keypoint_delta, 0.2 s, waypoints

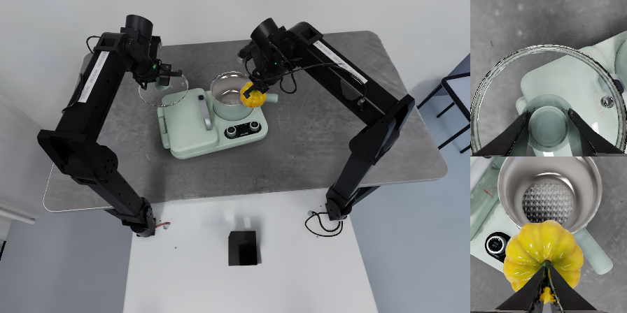R 56 573 530, -28 90 34, 70 -5 71, 3. L -239 578 568, 5 87 49, 99 2 -14, 30. Camera 816, -2 89 46, 100 2 0

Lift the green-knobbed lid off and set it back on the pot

R470502540503499505497500499 L500496500475497507534499499
